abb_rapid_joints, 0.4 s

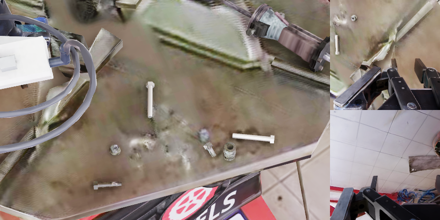R joints -1 -63 -9 -159 -5 126 -6, 351 -437 -99, 49 1 -87, 0 100 1, 88. L joints 10 -28 5 -100 1 85 -28, 391 498 100, 19 2 -98, -67 73 -12, 33. Camera 13 55 810, 50 31 -81, 53 -85 1
T_ROB_R: MoveAbsJ [-1.2,-63.4,-9.1,-159.2,-4.9,126.1,-5.8], vmax, fine, tool0;
T_ROB_R: g_MoveTo 87.6;
T_ROB_L: MoveAbsJ [10.3,-27.5,5.2,-100.4,0.7,84.5,-27.7], vmax, fine, tool0;
T_ROB_L: g_MoveTo 33.4;

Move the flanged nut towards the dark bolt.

T_ROB_L: MoveAbsJ [10.4,-22.2,-1.0,-94.8,-1.1,80.6,-43.4], vmax, fine, tool0;
T_ROB_L: g_MoveTo 33.2;
